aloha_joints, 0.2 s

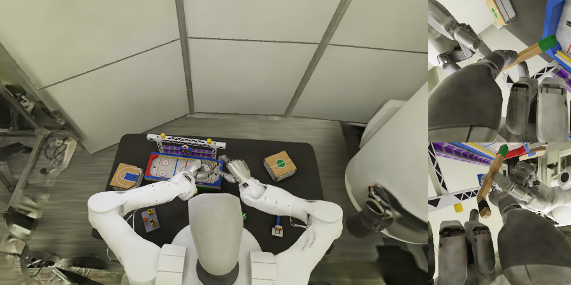R joints 85 -43 -20 104 -92 -44 -22, 493 6 216, 43 73 -53, -85 14 -50, 29, tips -50 -71 197, -46 -107 197, -28 -73 99, -8 -77 94, 10 -84 84. L joints 81 -51 -9 110 -49 -33 -31, 486 42 177, 23 -78 -59, 85 45 -27, 7, tips -44 85 189, -44 100 187, -28 77 99, -7 79 94, 11 85 83. Camera -85 15 1320, 54 2 -84, 7 -100 2
[1.407, -0.888, -0.151, 1.916, -0.855, -0.581, -0.534, 0.08, -0.044, 0.085, 0.189, -0.044, 0.100, 0.187, -0.028, 0.077, 0.099, -0.007, 0.079, 0.094, 0.011, 0.085, 0.083, 1.482, -0.757, -0.346, 1.807, -1.612, -0.762, -0.381, 0.31, -0.050, -0.071, 0.197, -0.046, -0.107, 0.197, -0.028, -0.073, 0.099, -0.008, -0.077, 0.094, 0.010, -0.084, 0.084]

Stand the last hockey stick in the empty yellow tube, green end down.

[1.407, -0.888, -0.151, 1.916, -0.855, -0.581, -0.534, 0.00, -0.044, 0.085, 0.189, -0.044, 0.100, 0.187, -0.028, 0.077, 0.099, -0.007, 0.079, 0.094, 0.011, 0.085, 0.083, 1.451, -0.753, -0.316, 1.796, -1.626, -0.748, -0.381, 0.33, -0.050, -0.072, 0.197, -0.046, -0.107, 0.197, -0.028, -0.073, 0.099, -0.008, -0.077, 0.094, 0.010, -0.085, 0.084]
